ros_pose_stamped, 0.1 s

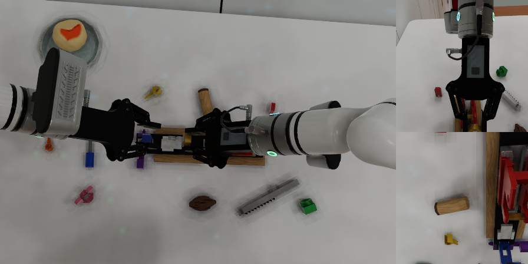R 317 35 98, 6 70 -72, -100 3 -5, 22. L 311 99 146, 4 -72 -70, -100 4 -9, 24. Camera 159 19 910, 21 1 -98, 5 -100 0
right_pose: {position: {x: 0.3167, y: 0.0350, z: 0.0979}, orientation: {x: -0.651, y: 0.658, z: 0.244, w: 0.287}}
right_gripper: {position: 0.0217}
left_pose: {position: {x: 0.3113, y: 0.0993, z: 0.1461}, orientation: {x: 0.627, y: -0.675, z: 0.299, w: 0.250}}
left_gripper: {position: 0.0241}

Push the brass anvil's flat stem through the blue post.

right_pose: {position: {x: 0.3176, y: 0.0407, z: 0.0866}, orientation: {x: -0.668, y: 0.659, z: 0.229, w: 0.260}}
right_gripper: {position: 0.0113}
left_pose: {position: {x: 0.3143, y: 0.1130, z: 0.1303}, orientation: {x: 0.641, y: -0.676, z: 0.276, w: 0.236}}
left_gripper: {position: 0.0267}
